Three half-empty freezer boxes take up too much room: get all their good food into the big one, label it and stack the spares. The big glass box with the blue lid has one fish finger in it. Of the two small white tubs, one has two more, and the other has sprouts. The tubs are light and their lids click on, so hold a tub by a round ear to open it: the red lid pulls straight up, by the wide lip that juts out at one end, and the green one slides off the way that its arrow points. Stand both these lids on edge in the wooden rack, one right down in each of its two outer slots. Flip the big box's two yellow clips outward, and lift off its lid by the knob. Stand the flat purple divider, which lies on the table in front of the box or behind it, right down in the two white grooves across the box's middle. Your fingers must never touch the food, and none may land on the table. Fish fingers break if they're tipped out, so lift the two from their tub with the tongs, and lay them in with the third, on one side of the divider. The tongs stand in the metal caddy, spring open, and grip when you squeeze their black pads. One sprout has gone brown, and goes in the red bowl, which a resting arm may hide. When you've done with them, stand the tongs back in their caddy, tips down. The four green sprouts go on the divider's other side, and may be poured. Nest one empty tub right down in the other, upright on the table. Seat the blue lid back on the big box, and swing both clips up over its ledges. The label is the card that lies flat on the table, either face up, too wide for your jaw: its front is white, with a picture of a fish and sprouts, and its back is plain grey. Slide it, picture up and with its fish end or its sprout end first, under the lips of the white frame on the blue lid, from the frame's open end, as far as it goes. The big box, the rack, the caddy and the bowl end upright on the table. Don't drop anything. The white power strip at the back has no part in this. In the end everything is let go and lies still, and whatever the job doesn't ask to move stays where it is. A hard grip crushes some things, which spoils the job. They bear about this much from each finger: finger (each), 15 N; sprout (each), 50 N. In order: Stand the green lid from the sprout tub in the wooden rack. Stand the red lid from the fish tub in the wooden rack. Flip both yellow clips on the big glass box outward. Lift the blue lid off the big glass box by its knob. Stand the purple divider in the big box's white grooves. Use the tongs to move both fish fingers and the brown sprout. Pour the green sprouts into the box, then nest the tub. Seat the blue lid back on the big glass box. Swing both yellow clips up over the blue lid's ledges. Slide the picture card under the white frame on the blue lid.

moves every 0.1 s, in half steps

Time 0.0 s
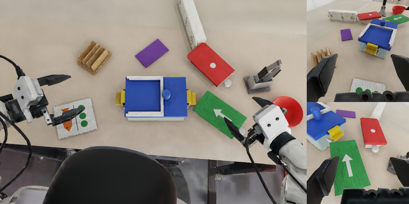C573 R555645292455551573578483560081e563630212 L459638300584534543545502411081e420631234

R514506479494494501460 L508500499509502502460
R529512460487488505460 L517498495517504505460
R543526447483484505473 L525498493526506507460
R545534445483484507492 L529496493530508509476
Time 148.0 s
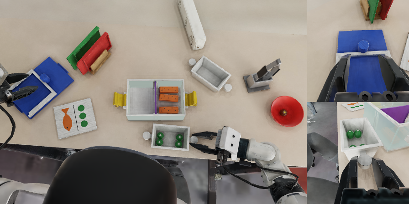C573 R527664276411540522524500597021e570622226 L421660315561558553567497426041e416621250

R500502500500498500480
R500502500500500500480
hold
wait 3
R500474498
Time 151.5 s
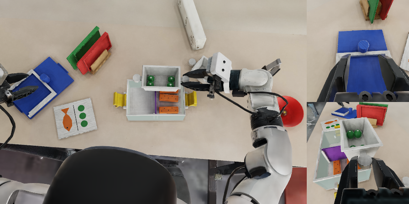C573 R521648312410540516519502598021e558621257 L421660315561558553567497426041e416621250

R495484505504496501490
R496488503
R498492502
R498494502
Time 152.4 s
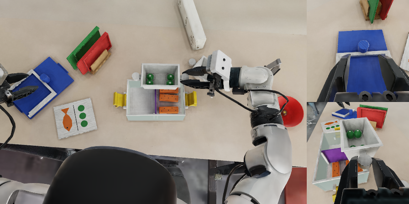C573 R521646313410540517518498598021e558620257 L421660315561558553567497426041e416621250

R499490496526500487490
R497490496533500482490
R499490494539500479490
R495488495541498478490
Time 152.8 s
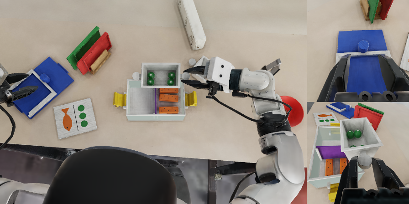C573 R521644313414544526517477596021e562619253 L421660315561558553567497426041e416621250

R497488494541498478490
R497488494541500478490
R499488492541500478490
R497486492541500478490
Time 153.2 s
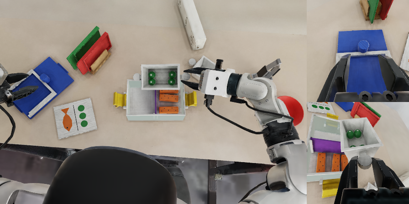C573 R521641312420548537513453588021e566617248 L421660315561558553567497426041e416621250

R497486492541500478490
R497486492543500478490
R494488489543500478490
R492488487543500478490
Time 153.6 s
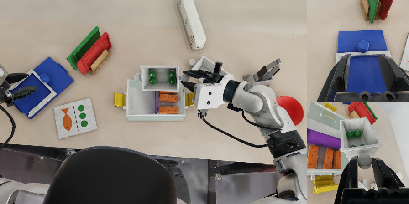C573 R520639310427548549505433574021e569615243 L421660315561558553567497426041e416621250

R491488485543500478490
R491490485543502478490
R493490483543502478490
R491490483543500478490
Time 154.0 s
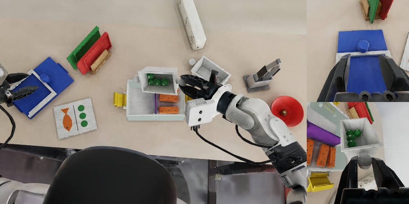C573 R518637307433544560496417556021e571613238 L421660315561558553567497426041e416621250

R491488483543500478490
R491490483543500478490
R493490483545502478490e504508469
R493490483545502478490e503510471
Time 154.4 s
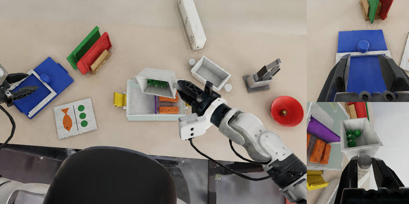C573 R516636303437536569485408535021e572613234 L421660315561558553567497426041e416621250

R493488485543502480490
R491488485539500481490
R493496485535500481490
R493500483533500482490
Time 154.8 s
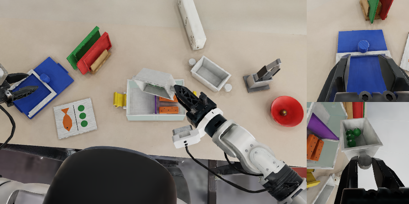C573 R515634300440527576475404514021e572614230 L421660315561558553567497426041e416621250

R492504481531502482490
R490504477530500484490
R490502477532500484490
R490504477532500484490
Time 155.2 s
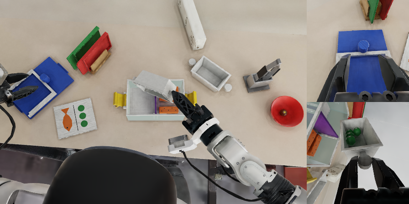C573 R513635297443519580466406498021e571617228 L421660315561558553567497426041e416621250

R488502478532500484490
R488502478530498484490
R490502481521498490490
R492502481519498490490
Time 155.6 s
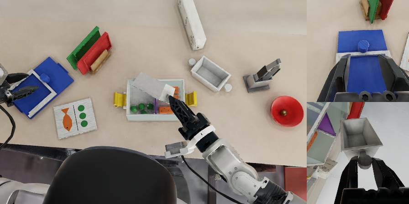C573 R512635295445511582458410484021e570620226 L421660315561558553567497426041e416621250

R492504481521500490490
R490504481519500490490
R490504481519498490490
R492506481519500490490
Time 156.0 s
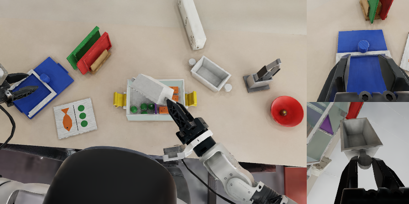C573 R511635293445505583454415475021e570622224 L421660315561558553567497426041e416621250

R495506483513500494490
R495504487508500497490
R498504490
R498504490
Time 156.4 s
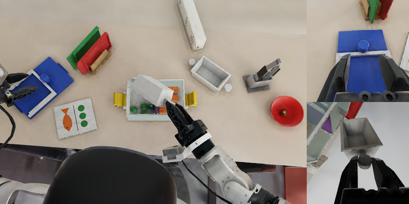C573 R510635292446503584452417471021e569623223 L421660315561558553567497426041e416621250

R496504491
R496504491
R497502492
R497500494
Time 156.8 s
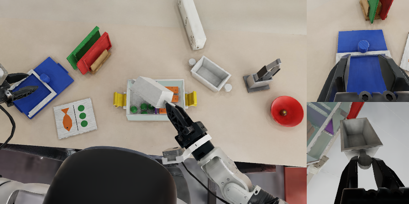C573 R510636291446503584451418471021e569623223 L421660315561558553567497426041e416621250

hold
hold
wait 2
R503500504492500503490
R506498509485500507490
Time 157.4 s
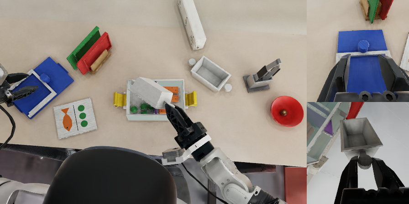C573 R510636291445504583452417472021e569623223 L421660315561558553567497426041e416621250

R509498517472498513490
R513494524467500518490
R513496526461500521490
R513496528460502524490
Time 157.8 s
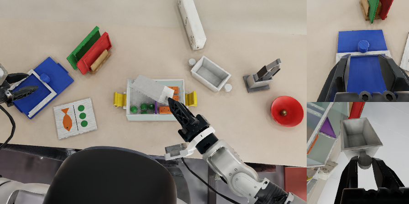C573 R511635294443514581461409488021e571618226 L421660315561558553567497426041e416621250

R515496528457502522490
R520498529457502522490
R520496529457502522490
R518496529458502524490
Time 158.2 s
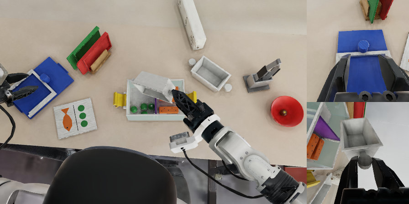C573 R514635299440526576473405512021e572615230 L421660315561558553567497426041e416621250

R518496529458502524490
R517498527457502522490
R517498527459502522490
R515498526460502524490
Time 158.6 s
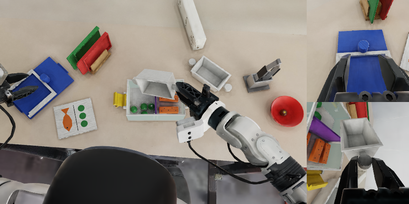C573 R516636303438536569482407533021e572613233 L421660315561558553567497426041e416621250

R517498525460502526490
R517500523460502526490
R517498523460502524490
R517496523460502524490
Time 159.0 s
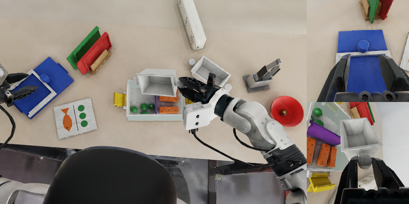C573 R518638306433544560494417555021e571614238 L421660315561558553567497426041e416621250

R518494523460504526490
R522492520462506527490
R526488518465512529490
R529486513467516530490
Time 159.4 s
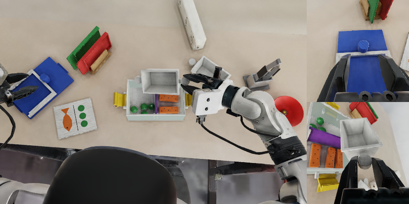C573 R521640309427548549507434575021e569616241 L421660315561558553567497426041e416621250

R534482510471522530490
R540480505473524531490
R545476502477528531490
R543472502479530530490
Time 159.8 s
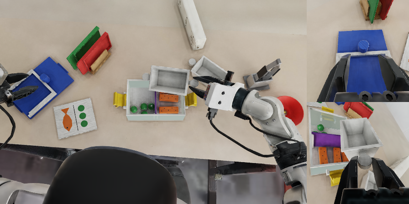C573 R527641307427547550527453584021e570615238 L421660315561558553567497426041e416621250

R543474502481532530490
R541474501483532532490e506494468
R543482500483532530490e506498468
R543482502485532529490
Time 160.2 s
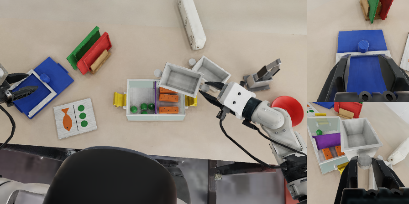C573 R534643305430544556549472583021e572614232 L421660315561558553567497426041e416621250

R546486506487532527490
R542492505487530527490
R532488506491522520490
R530488507495520515490
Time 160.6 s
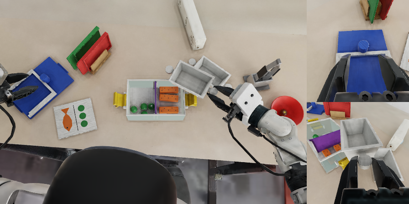C573 R539645304433542562563488577021e572614229 L421660315561558553567497426041e416621250

R528488507496518513490
R527490505496516513490
R524488508498514513490
R520484509499510508490
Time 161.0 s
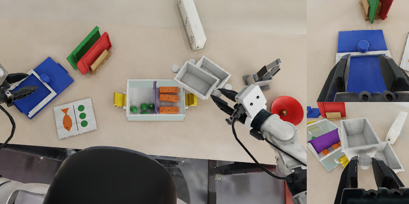C573 R542647303435541564569496572021e572613227 L421660315561558553567497426041e416621250

R522486510499512508490
R524488508499512508490
R526490507498514511490
R522488510501512506490
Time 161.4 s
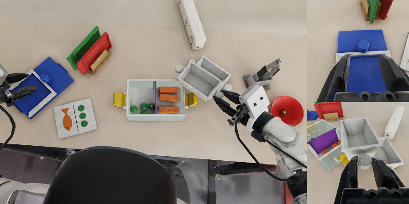C573 R544648302436541565572502569021e572613227 L421660315561558553567497426041e416621250

R518484511503508504490
R514482512504504501490
R512482510506504501490
R512482510506504501490
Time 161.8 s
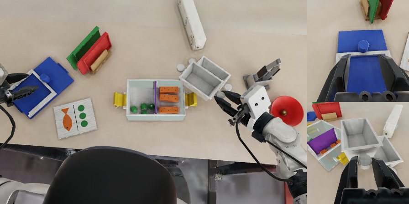C573 R544648302437541566573503568021e572613226 L421660315561558553567497426041e416621250

R512480512506504501490
R510484510
R507490507
R503494504
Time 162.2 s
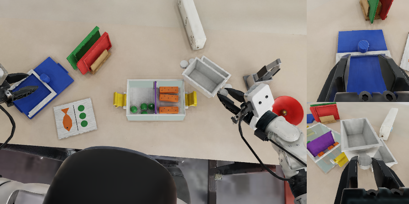C573 R546647303438540568575502567021e572613226 L421660315561558553567497426041e416621250

R500496502
hold
hold
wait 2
R515498517
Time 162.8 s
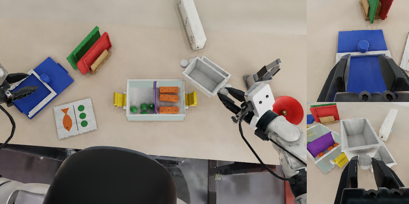C573 R546646304438539568574501567021e572613227 L421660315561558553567497426041e416621250

R531496537502498500490
R543504547
R546518542495500495490
R535532526493500495490
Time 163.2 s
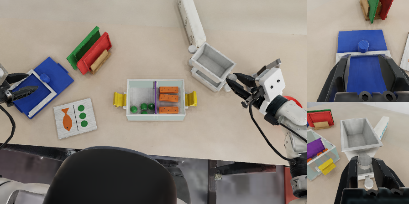C573 R552644312437536569574500568021e571617234 L421660315561558553567497426041e416621250

R525540514493500495490
R513546502493500497490
R504542499
R500540498
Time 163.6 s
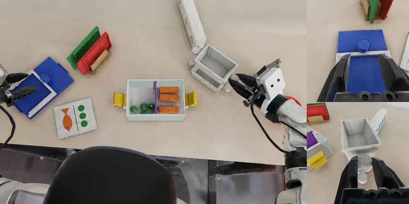C573 R554650314438538569574501567021e569620237 L421660315561558553567497426041e416621250

R498536498
R498534498
R497530496
R495526497
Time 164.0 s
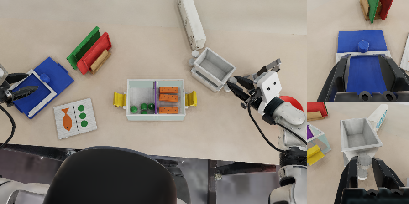C573 R555654314438538569574501567021e567623239 L421660315561558553567497426041e416621250

R495524497
R496524499
R496526499
R495524497
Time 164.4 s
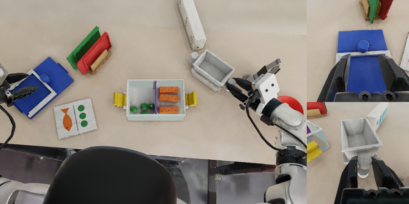C573 R555657314438538569574500567021e566624240 L421660315561558553567497426041e416621250

R495520497
R493512497
R493510497
R493508497
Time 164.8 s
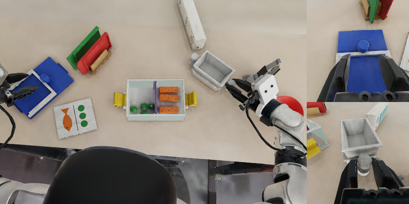C573 R555658314438538569575500567021e566625240 L421660315561558553567497426041e416621250

R491508498
R491508498
R493506497
R496504499
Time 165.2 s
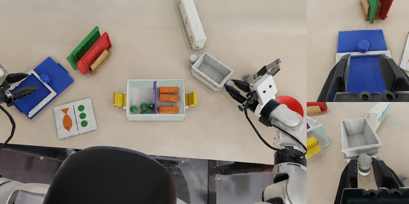C573 R554658313438539568574500567021e566625240 L421660315561558553567497426041e416621250

hold
hold
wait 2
R500500500500500500516
R500500500500500500516
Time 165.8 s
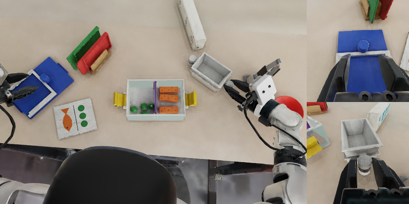C573 R554659314437539568574500568028e566625240 L421660315561558553567497426041e416621250

R500500500500500500514
hold
hold
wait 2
R517490483
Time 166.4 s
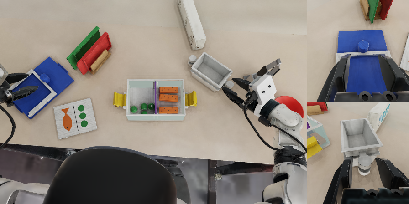C573 R554659313438539568574500568036e566624239 L421660315561558553567497426041e416621250

R532478464
R534446461500500502464
R523416471503498504464
R501390486503492504478
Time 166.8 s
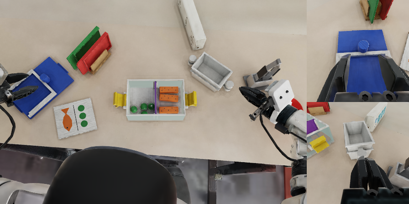C573 R560650307438541567573499568001e570618234 L421660315561558553567497426041e416621250

R484376491501488504500
R464408492498474500500
R449444489498464498500
R445488488495458497500
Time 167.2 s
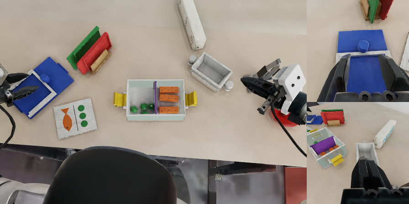C573 R553635306427541556560499580000e572610234 L421660315561558553567497426041e416621250

R454514482492460491500
R471518487493472493500
R479516488495478493500
R482512489497480494500
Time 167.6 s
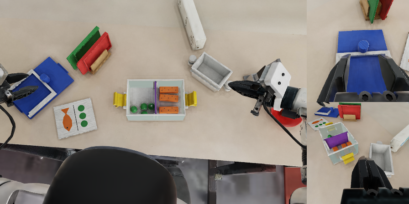C573 R547637304421545541546500589000e571611238 L421660315561558553567497426041e416621250

R480510491497480494500
R484508493497484496500
R489508496497488496500
R491506496500490498500
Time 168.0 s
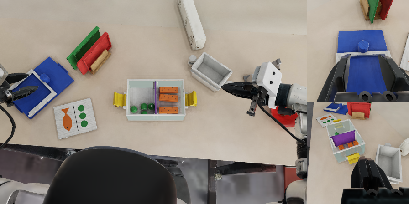C573 R543638303418547531535500594000e570612241 L421660315561558553567497426041e416621250

R489506496500488498500
R487506496499488496500
R489504498499488496500
R495504497500494498500
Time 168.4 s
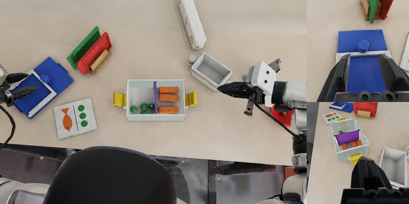C573 R541639302416549525528500596000e569613243 L421660315561558553567497426041e416621250

hold
hold
hold
L510510510502502500500
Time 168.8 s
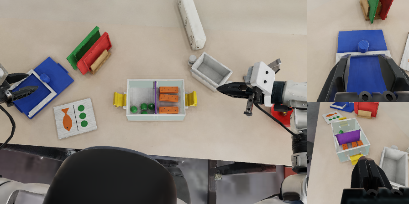C573 R541639302416549524528500596000e569613243 L421660316562558554567497426041e417621251

L519516517
L522522518500504500500
L512518508
L509516506
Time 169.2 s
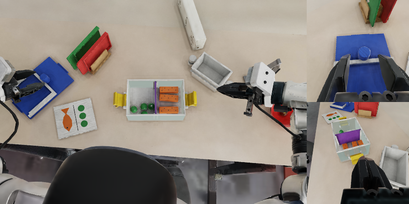C573 R541640302416549524528500596000e569613243 L424662318563557553566497425041e418623253

L511516506500502502500
L514516510
L510512508
L507510507
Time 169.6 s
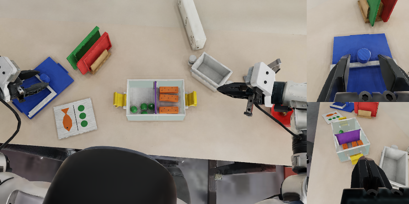C573 R541639302416549524528500596000e569613243 L426664319563557553565497424041e419624255

L510510508498502500500
L512512510
L509512506
L506510501
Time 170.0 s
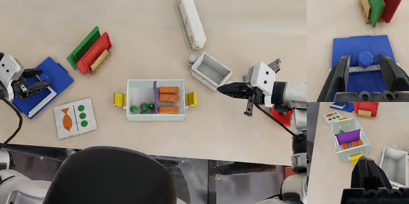C573 R541639302416549524528500596000e569613243 L427665321563557552565497424041e420624256

L504504499
L504502499500502500460
L504502499500502500460
L504502499500502500472
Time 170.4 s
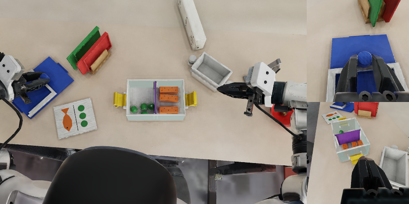C573 R541639302416549525528500596000e569613243 L427666321563557552565497424020e420624256

L502502500500500500481
L502502500500500500480
L502502500500500500480
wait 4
L500472500
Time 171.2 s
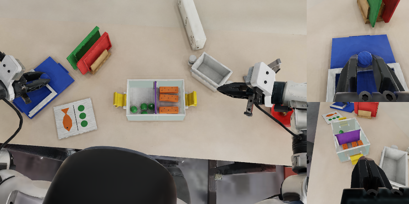C573 R541639302416549525528500596000e569613243 L427666321563558552565497424020e420624256

L500442500
L490404500499494494490
L483376507502486491490
L470364505501476486490
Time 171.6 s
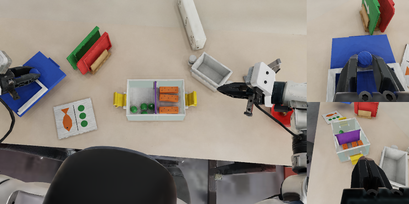C573 R541639302416549525528500596000e569613243 L424652320561559553569494428020e416617252

L466358504501472484490
L460352503501470482490
L458350502498468480490
L471352497498470478490
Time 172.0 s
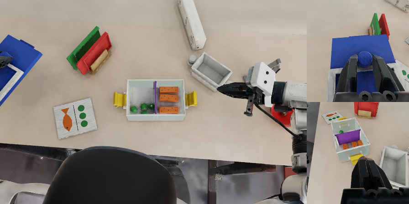C573 R541639302416549525528500596000e569613243 L417629320555555563580487442020e413605250

L482354493498472476490
L524398489500488478490
L557440488501500482490
L583468485503512485490
